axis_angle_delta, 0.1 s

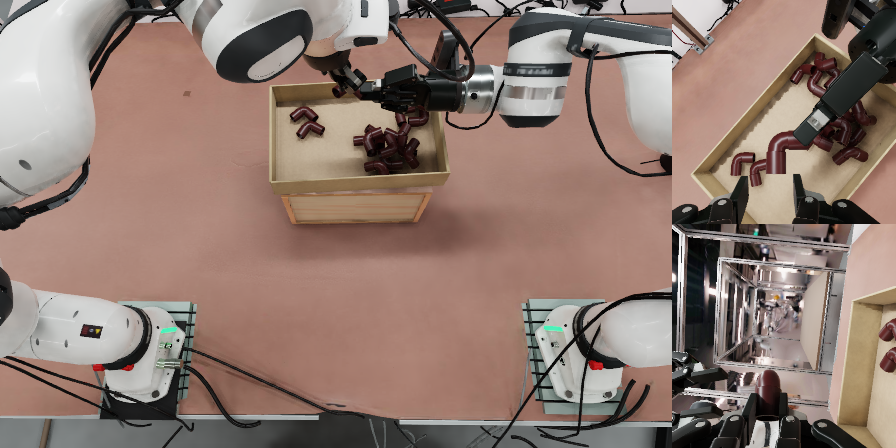R 425 -12 401, 1 100 1, 9 0 -100, 22. L 409 45 466, 30 -9 -95, -70 -70 -15, 41. Camera -55 34 1047, 32 2 -95, -1 -100 -2

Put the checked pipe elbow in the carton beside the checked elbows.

right position: 0.1 -0.1 0.4; rotation: -0.01 -0.99 0.11 3.7; gripper: 0.0
left gripper: 4.1
